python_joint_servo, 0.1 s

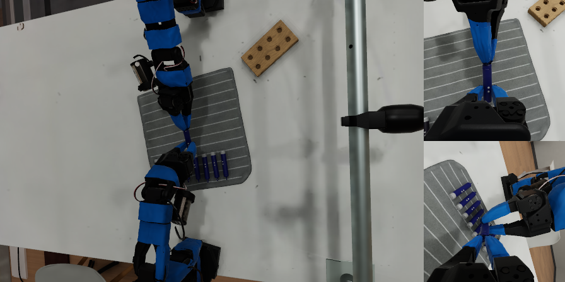R joints 3 -9 38 -1 -14, 2 -8 121, 0 87 -49, 29 46 84, 4. L joints -7 4 7 49 -87, -11 31 91, 0 -50 -87, -100 1 0, 11. Camera -263 -25 665, 34 7 -94, -94 -1 -34
right.servo_j([0.056, -0.153, 0.670, -0.010, -0.248])
right.gripper.move(0.004)
left.servo_j([-0.128, 0.069, 0.126, 0.854, -1.519])
left.gripper.move(0.011)

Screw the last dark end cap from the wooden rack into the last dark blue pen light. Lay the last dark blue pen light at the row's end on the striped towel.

right.servo_j([0.062, -0.151, 0.671, -0.018, -0.425])
right.gripper.move(0.000)
left.servo_j([-0.128, 0.069, 0.126, 0.852, -1.519])
left.gripper.move(0.000)
